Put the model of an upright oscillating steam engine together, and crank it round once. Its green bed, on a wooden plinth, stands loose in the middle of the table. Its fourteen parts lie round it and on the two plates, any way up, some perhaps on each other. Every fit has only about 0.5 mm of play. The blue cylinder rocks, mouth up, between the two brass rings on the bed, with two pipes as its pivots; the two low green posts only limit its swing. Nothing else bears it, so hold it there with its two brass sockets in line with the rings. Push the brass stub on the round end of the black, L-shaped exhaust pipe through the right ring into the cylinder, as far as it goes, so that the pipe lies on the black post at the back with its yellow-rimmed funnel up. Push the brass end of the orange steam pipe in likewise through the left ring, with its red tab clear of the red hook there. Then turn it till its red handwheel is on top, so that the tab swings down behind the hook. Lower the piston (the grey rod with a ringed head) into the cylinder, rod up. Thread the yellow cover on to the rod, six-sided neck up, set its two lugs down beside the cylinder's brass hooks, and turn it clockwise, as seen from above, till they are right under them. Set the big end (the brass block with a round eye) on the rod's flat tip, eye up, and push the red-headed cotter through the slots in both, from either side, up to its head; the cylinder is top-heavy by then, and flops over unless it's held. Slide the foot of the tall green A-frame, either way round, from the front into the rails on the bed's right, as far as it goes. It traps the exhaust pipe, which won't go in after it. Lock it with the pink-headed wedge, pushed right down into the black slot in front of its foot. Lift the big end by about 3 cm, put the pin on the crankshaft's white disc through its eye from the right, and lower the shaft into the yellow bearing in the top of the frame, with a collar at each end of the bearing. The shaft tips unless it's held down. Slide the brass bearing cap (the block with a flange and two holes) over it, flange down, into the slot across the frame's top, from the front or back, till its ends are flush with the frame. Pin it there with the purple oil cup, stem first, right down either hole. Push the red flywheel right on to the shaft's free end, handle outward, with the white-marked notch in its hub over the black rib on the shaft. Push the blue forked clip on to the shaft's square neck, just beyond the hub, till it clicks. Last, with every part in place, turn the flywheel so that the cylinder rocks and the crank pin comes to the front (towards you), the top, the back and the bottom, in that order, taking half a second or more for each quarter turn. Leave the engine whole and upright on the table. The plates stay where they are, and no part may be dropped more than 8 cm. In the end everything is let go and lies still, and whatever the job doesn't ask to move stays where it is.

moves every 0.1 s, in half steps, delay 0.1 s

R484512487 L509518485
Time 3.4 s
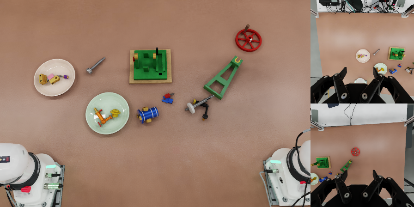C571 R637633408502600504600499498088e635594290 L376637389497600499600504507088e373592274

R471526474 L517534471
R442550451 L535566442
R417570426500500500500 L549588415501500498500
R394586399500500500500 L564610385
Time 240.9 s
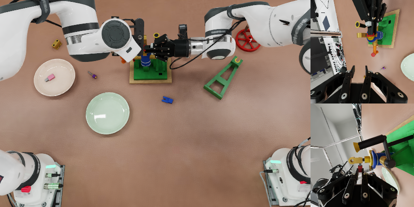C571 R486713383400504500504595469015e609622327 L458697387482582555496555417039e387594280

R498508523
R499508521
R499506519
R499504513
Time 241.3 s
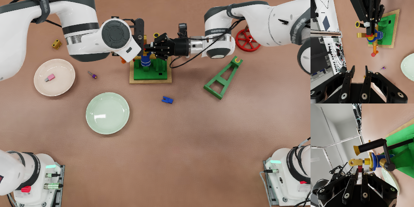C571 R486714385400504500504595470015e609623327 L458697387482582555496555417039e387594280

R499502504
hold
hold
hold
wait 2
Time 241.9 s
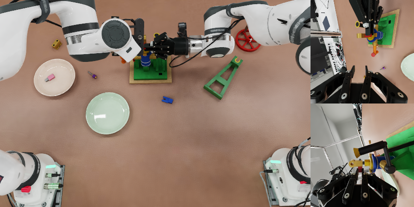C571 R485714386400504500504595470015e609624328 L458697387482582555496555417039e387594280

hold
hold
hold
hold
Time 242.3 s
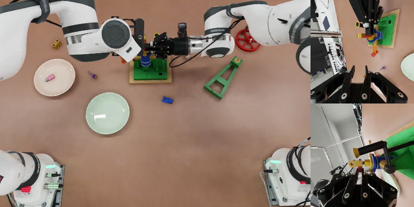C571 R485714386400503500503595470015e609625328 L458697387482582555496555417039e387594280

hold
R501502504500502500524
R501502504500502500524
R501502504500502500524
R500498498500500500514
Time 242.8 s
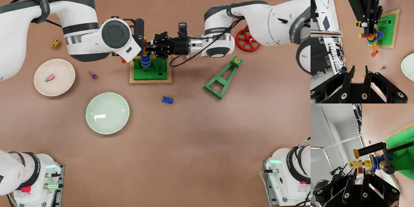C571 R486714387400504500503595470031e609625329 L458697387482582555496555417039e387594280

R496498491
R494494491
R494494491
R496496491
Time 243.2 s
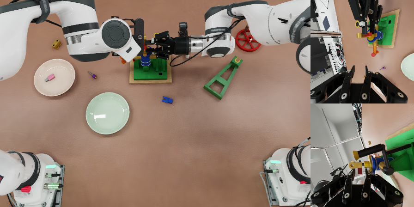C571 R486715387400504501503595469039e609625329 L458697387482582555496555417039e387594280

R496496493
R499498494
R499498496
R501498496
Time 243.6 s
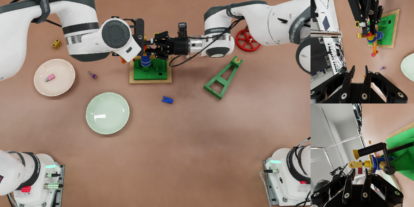C571 R485714386400503500503595469039e609625329 L458697387482582555496555416039e387594280

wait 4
R520498499
R537498499
R575500495502498500500
R611498490504494499500
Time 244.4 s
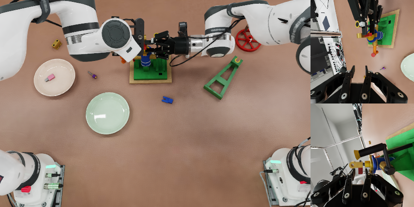C571 R487714387400504501503595470039e610624329 L458697387482582555496555416039e387594280

R644500482523472494500
R663502475543454489500
R659502474556440486500
R642502472560434485500
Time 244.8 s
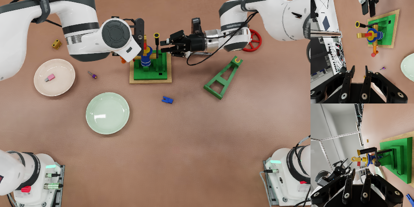C571 R506716386401510487512598484039e616621328 L458697387482582555496555416039e387594280

R619504472562430484500
R601506474564428484500
R591512477566428483500
R592516479565428481500
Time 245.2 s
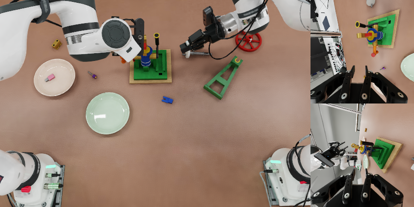C571 R526716383413528460520595522039e620618327 L458697387482582555496555416039e387594280

R592520481563426482500
R592520481563426480500
R590520481563426480500
R590522481563426480500
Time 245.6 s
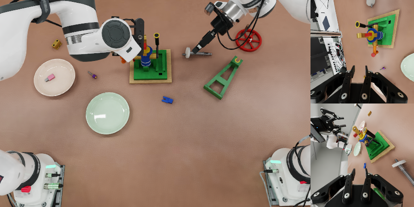C571 R539718381434553447515578560039e620616325 L458697387482582555496555416039e387594280

R592524481563426480500
R591528485565426479500
R593534483565428479500
R597538475564428477500
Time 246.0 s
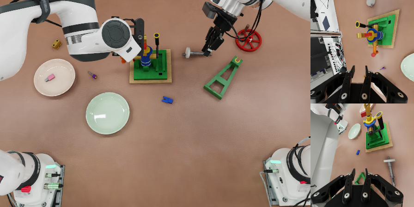C571 R551720381461577449494553585039e618611318 L458697387482582555496555416039e387594280

R600544471564428477500
R603546468564428477500
R605552467564428477500
R607558467563426478500
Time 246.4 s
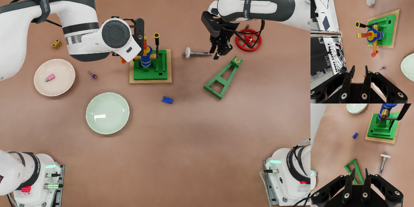C571 R562726381485595471466523591039e618604308 L458697387482582555496555416039e387594280

R601572468556432478500
R595582468550438479500
R569584472531458486500
R546582476516474492500
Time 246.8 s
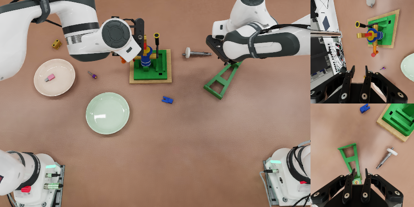C571 R574736379501600499440501580039e620598298 L458697387482582555496555416039e387594280

R527554485505486495500
R517534496501490496500
R512520499499492496500
R510516499499494496500
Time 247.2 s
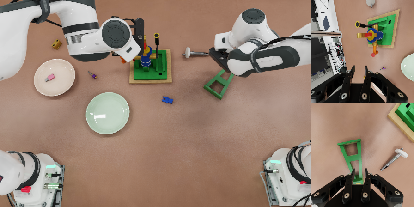C571 R577743377502600504435498576039e619599298 L458697387482582555496555416039e387594280

R510516499499494496500
R510516499499494496500
R510516498499494496500
R506514499
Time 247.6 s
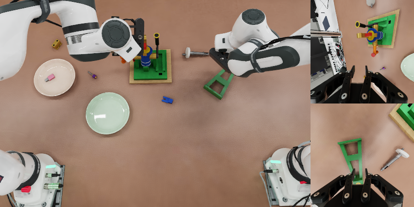C571 R578743377502600504434498575039e619599299 L458697387482582555496555416039e387594280

R502508500
hold
hold
R499496502
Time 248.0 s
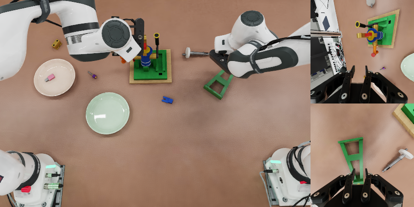C571 R578745377503600504433499574039e619599300 L458697387482582555496555416039e387594280

R499496502
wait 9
R502516500
R502532501
R502548501
R501560504
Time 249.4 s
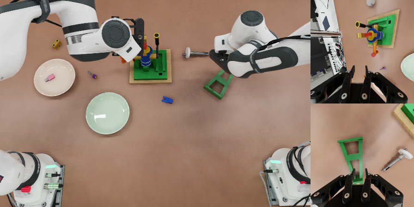C571 R579745377503600504432499573039e619600301 L458697387482582555496555416039e387594280

R499562502
R499560502
R497548503
R495538505
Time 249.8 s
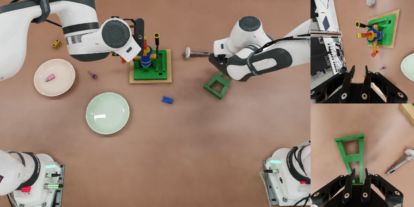C571 R579753377503600504431499573039e617602305 L458697387482582555496555416039e387594280

R493526506
R493518506
R493512506
R495510505
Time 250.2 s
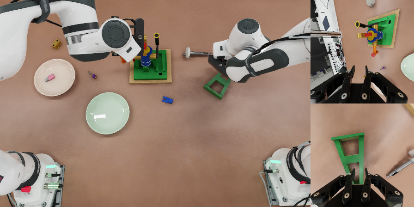C571 R579755377503600504431500573039e616604307 L458697387482582555496555416039e387594280

R497510503
R497508503
R498506500
hold
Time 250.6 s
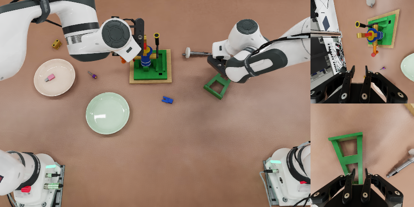C571 R579757378503600504433499574039e615604308 L458697387482582555496555416039e387594280

hold
hold
hold
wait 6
R501498498500500500462
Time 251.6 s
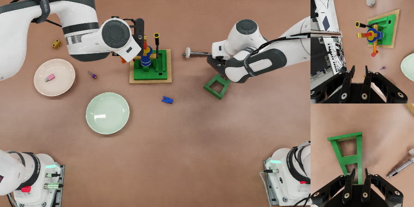C571 R579757378503600504433499574039e615605309 L458697387482582555496555416039e387594280

R502498500500500500461
R501498498500500500464
R501498498500500500479
R502498500500500500485
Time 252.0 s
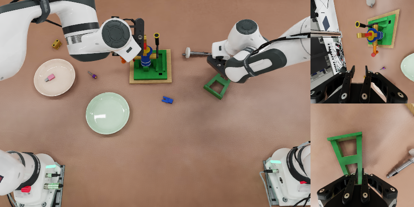C571 R579757378503600504433499574015e615605308 L458697387482582555496555416039e387594280

R501498498500500500485
R501498498500500500485
R501498498
R501498498
R501498498
R501498498
R501498498
R501498498
R501498498
R501498498
R501498498
R501498498
R501498498
R502498500
R500486500
R500472500
R500454500
R501440498
R501438496
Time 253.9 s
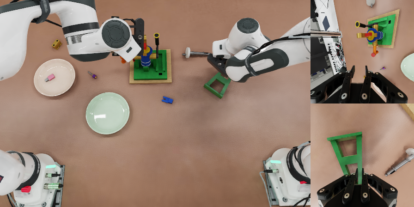C571 R579754378503600505433498574015e616603306 L458697387482582555496555416039e387594280

R500442494
R500462492
R499480490
R498494490
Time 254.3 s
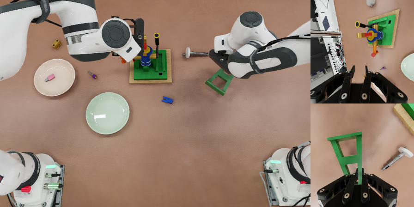C571 R579746379504600506433498574015e618600301 L458697387482582555496555416039e387594280

R498502492
R497502495
R495502497
R495500497
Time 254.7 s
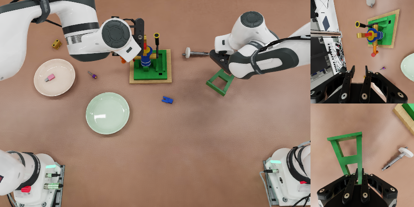C571 R579745378504600506433499574015e619599300 L458697387482582555496555416039e387594280

R496500501
R497500503
R497500505
R495498505
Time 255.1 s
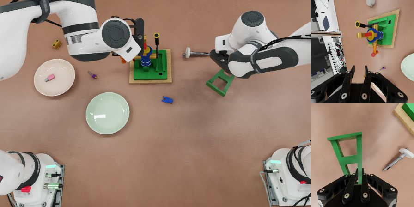C571 R579746377503600504433499574015e619599300 L458697387482582555496555416039e387594280

R495498505
R497500505
R497500505
hold
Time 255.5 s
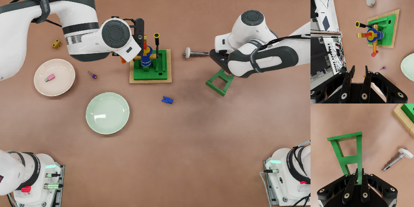C571 R579745377503600504433499574015e619599300 L458697387482582555496555416039e387594280

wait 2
R500504500
R493502498496512501490
R486498495492522502490
R473490492487542505490
